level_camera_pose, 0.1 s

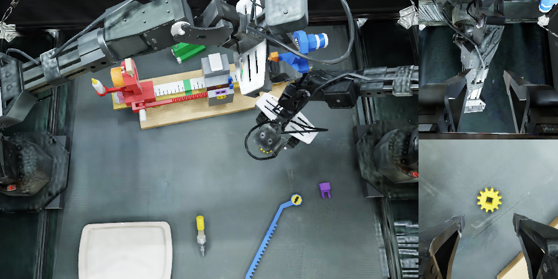R 161 827 240, -16 97 -20, -76 1 65, 60. L 137 500 273, 82 57 3, -2 -3 100, 39. Camera 885, 0 96 27, 100 0 0
R540707310484597480424501565060 L534625318582557503498497600039

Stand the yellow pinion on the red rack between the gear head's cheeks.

hold
